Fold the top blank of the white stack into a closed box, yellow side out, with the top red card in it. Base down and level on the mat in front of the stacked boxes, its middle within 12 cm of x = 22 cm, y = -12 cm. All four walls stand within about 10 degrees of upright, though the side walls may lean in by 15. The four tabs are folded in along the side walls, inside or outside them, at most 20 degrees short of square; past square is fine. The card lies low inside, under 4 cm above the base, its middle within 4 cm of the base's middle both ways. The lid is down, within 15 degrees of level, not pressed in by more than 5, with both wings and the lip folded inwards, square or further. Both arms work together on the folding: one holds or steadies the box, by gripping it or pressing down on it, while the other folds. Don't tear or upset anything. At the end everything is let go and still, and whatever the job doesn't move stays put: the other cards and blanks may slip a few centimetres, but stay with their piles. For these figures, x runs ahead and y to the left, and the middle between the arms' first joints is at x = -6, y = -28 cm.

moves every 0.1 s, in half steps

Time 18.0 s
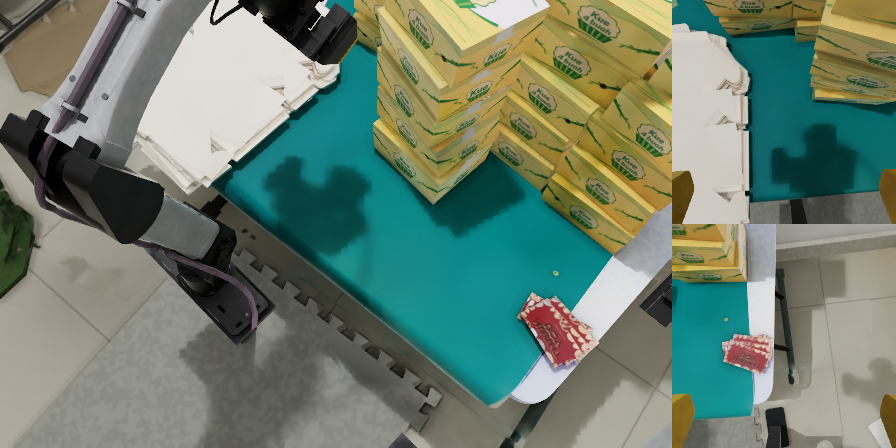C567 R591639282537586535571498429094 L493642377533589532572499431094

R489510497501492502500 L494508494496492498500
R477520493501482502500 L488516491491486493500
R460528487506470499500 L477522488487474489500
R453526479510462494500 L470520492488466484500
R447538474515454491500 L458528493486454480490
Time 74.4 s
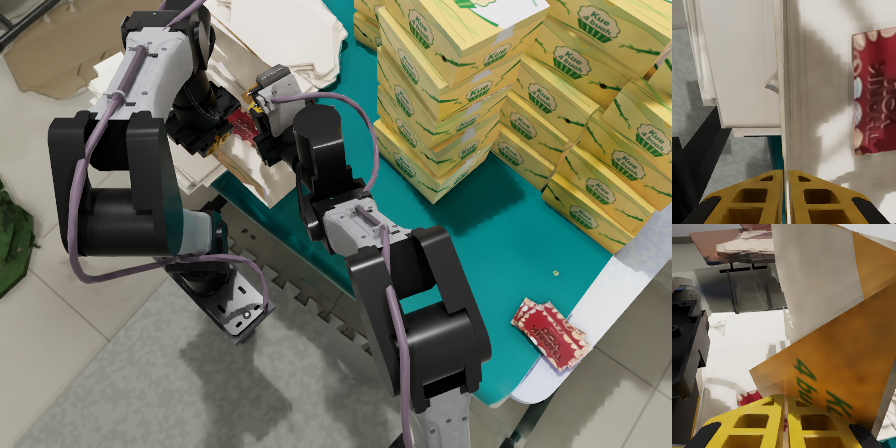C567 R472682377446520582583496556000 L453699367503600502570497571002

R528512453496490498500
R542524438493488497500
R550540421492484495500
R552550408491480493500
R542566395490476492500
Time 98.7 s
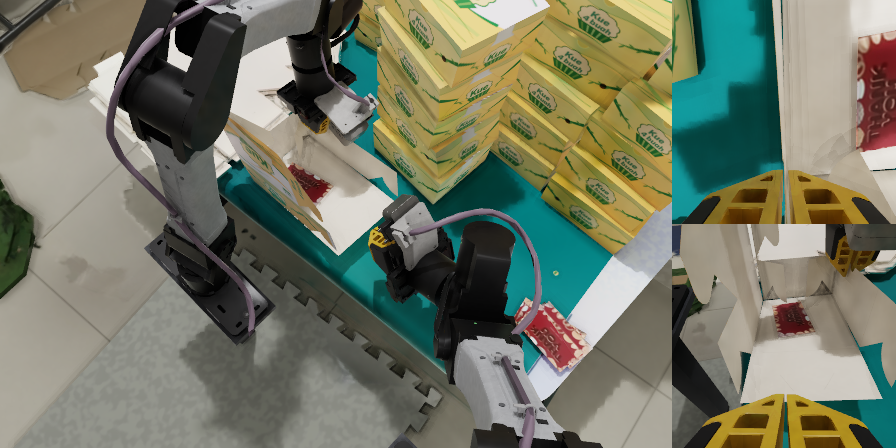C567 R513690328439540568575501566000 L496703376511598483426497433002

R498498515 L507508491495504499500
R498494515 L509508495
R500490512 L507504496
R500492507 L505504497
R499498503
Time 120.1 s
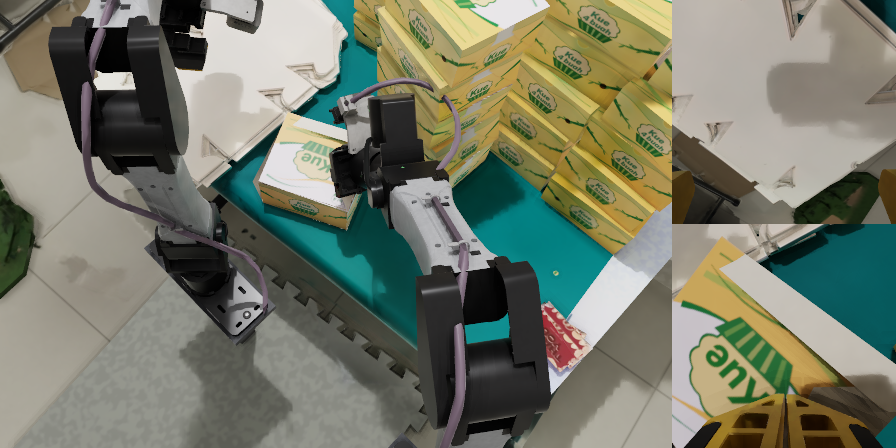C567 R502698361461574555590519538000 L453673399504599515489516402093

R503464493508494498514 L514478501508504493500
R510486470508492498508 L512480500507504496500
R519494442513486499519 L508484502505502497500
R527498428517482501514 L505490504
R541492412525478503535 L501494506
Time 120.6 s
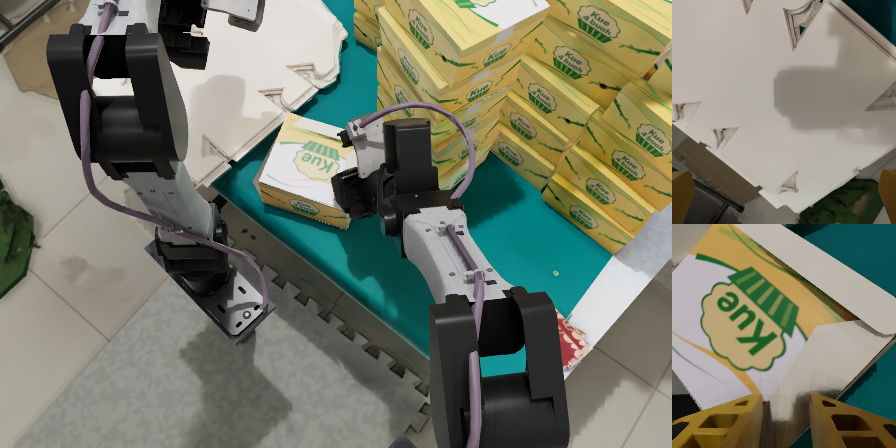C567 R506698351459571557588516544030 L454671398507598517488518402093

R546484402535476504527 L499494505
R550482397540476504537 L499496503
R549484398540476504525
R541484417534480503526
R531486432530482503516
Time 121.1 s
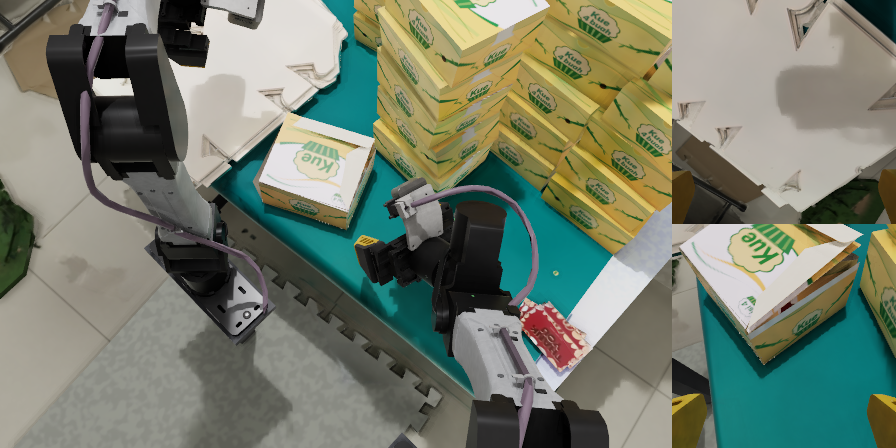C567 R519697332453555569585507553085 L454671399507598518488519403093

R518482464524486502513
R510480485519488500506
R499482498514490501500
R496486498510494501500
R495492496505494501500
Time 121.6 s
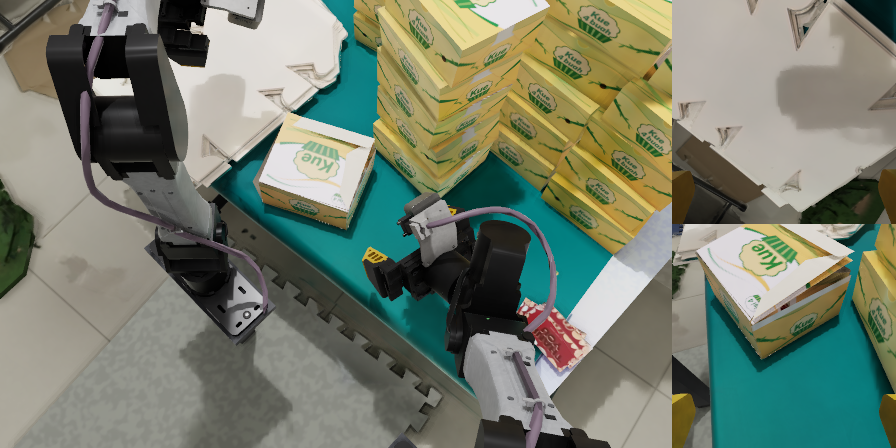C567 R522694330450548572583502556093 L454671399507598518488519403093

R496494498
R497494499
R497494499
R497496499
R498496501
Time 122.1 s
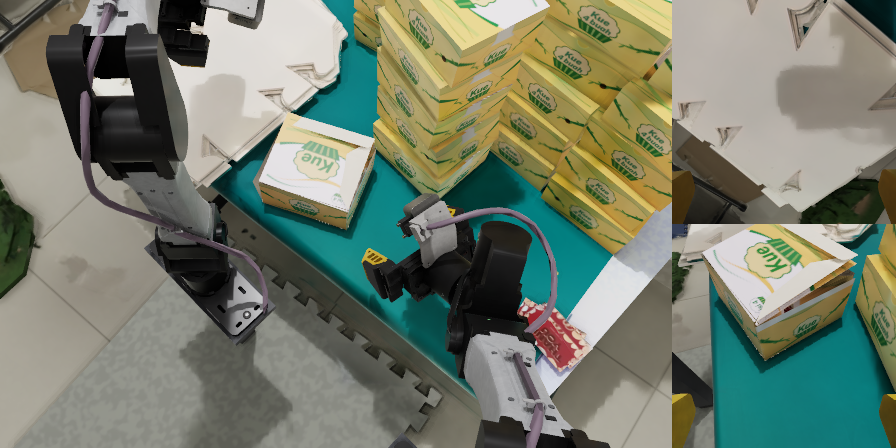C567 R521694329448547571582502558093 L454671399507598518488519403093

hold
hold
hold
hold
hold
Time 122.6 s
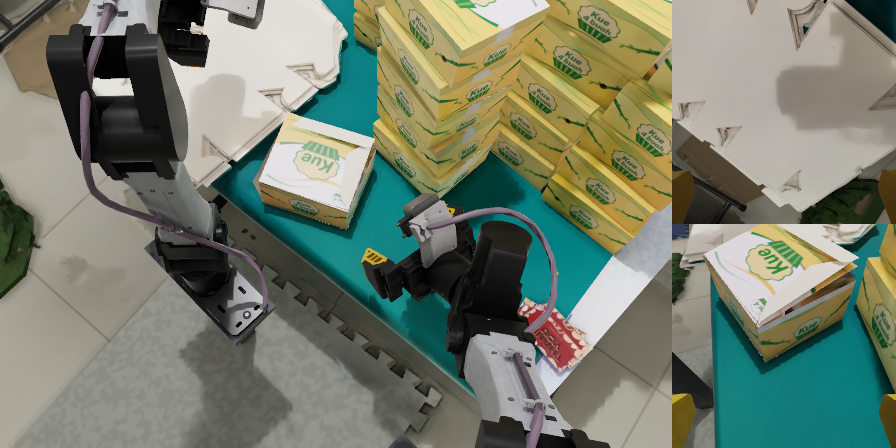C567 R521694329448547571581502558093 L454671399507598518488519403094

hold
hold
hold
hold
hold
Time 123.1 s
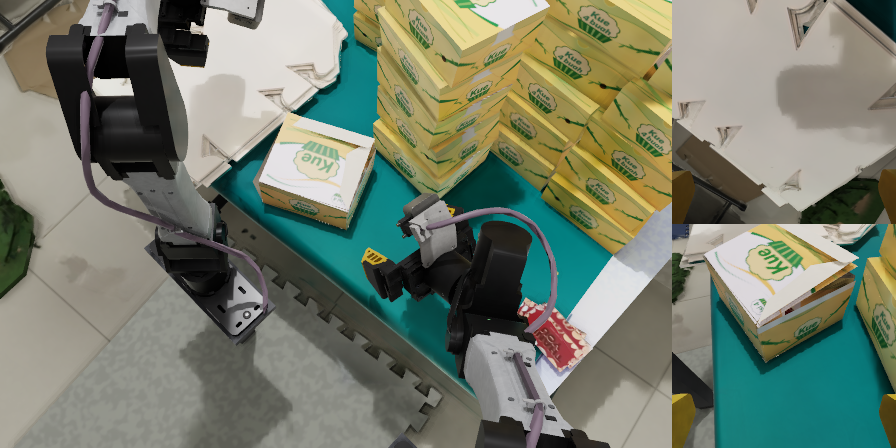C567 R521694329448547571581502558093 L454671399507598518488519403094

hold
hold
hold
hold
hold
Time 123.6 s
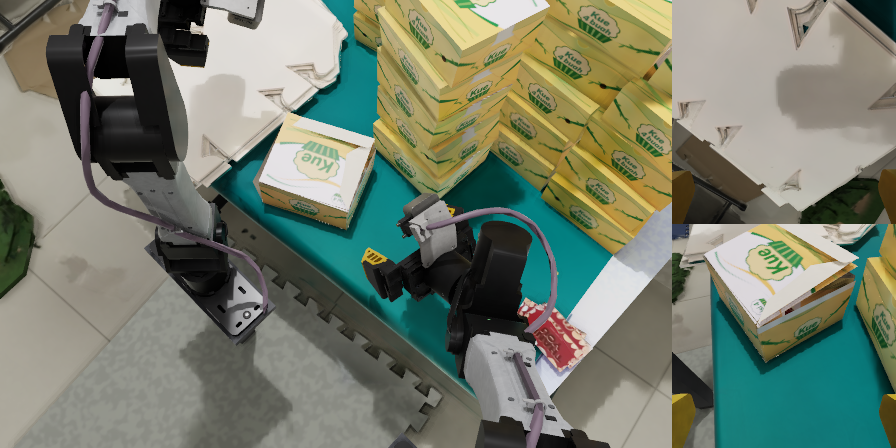C567 R521694329448547571581502558093 L454671399507598518488519403094

done
